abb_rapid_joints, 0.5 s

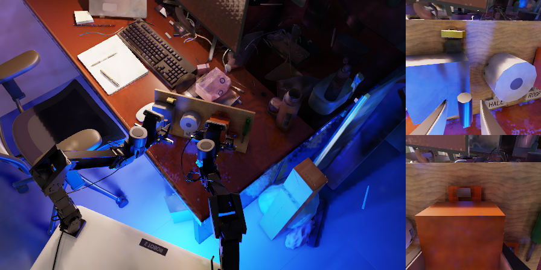R joints 34 113 66 32 26 6, 506 -65 123, 96 10 -25, 11 -99 0, 72. L joints -26 94 47 30 -15 -10, 448 130 134, 93 -17 -31, -15 -98 8, 38. Camera -153 -269 1244, 47 19 -86, 37 -93 0
T_ROB_R: MoveAbsJ [33.5,113.2,66.1,32.5,26.5,6.1], vmax, fine, tool0;
T_ROB_R: g_MoveTo 72.0;
T_ROB_L: MoveAbsJ [-26.3,93.9,46.9,30.4,-15.1,-9.6], vmax, fine, tool0;
T_ROB_L: g_MoveTo 37.6;

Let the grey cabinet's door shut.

T_ROB_R: MoveAbsJ [33.6,116.5,63.9,43.8,27.3,3.5], vmax, fine, tool0;
T_ROB_R: g_MoveTo 31.0;
T_ROB_L: g_MoveTo 37.8;
